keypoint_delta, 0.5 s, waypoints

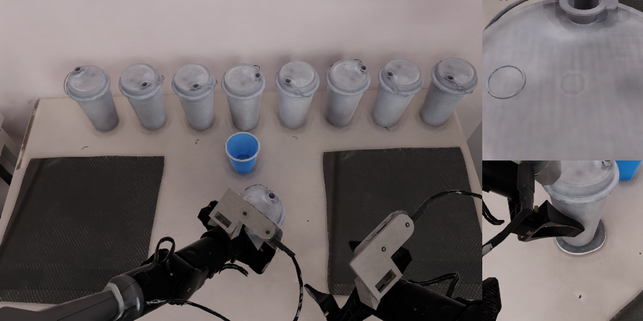R 117 643 198, -52 64 56, 74 1 67, 93. L -1 754 313, 52 65 56, 74 0 -68, 93. Camera 848, -3 86 52, 100 3 0

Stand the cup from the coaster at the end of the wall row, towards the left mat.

R499499501498503494504501501 L501492502506495498499497504
